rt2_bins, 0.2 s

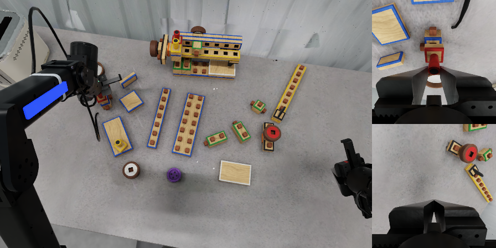R 273 -351 182, 42 0 -91, 85 35 39, 0. L 484 305 93, 34 18 -92, -45 89 1, 18. Camera 134 1 757, 37 3 -93, 8 -100 0

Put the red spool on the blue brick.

0 128 128 128 128 128 128 255 128 128 128 128 128 128 255
